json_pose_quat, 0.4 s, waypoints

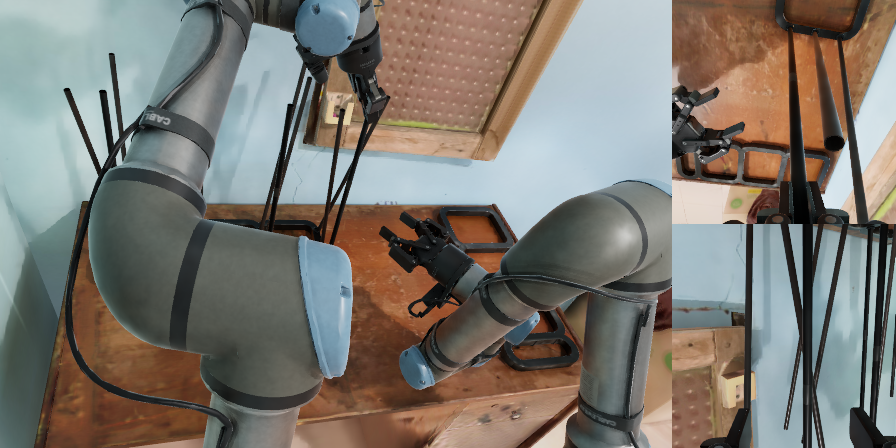R 529 -194 260, 81 59 0, -59 81 0, 66. L 615 -113 460, 7 -42 -91, 99 17 0, 12. Camera -110 198 920, 67 -28 -69, -20 -96 20
{"right": {"position": [0.529, -0.194, 0.260], "rotation": [0.673, -0.219, 0.672, 0.219], "gripper": 0.066}, "left": {"position": [0.615, -0.113, 0.460], "rotation": [0.166, 0.630, 0.745, -0.141], "gripper": 0.012}}

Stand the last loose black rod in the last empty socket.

{"right": {"position": [0.525, -0.198, 0.263], "rotation": [0.673, -0.215, 0.674, 0.216]}, "left": {"position": [0.615, -0.114, 0.460], "rotation": [0.166, 0.631, 0.745, -0.140], "gripper": 0.000}}
